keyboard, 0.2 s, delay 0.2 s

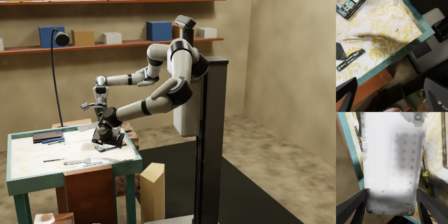R -365 704 1776, 6 70 -71, -7 71 70, 61. L -251 671 1416, 11 82 57, 96 6 -27, 86. Base. Camera 812, 0 34 94, 100 0 0

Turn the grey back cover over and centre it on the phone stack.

R> d7 r11 s11 k6 e1 l3 x10 L> a4 r1 w16 i4 e1 j7
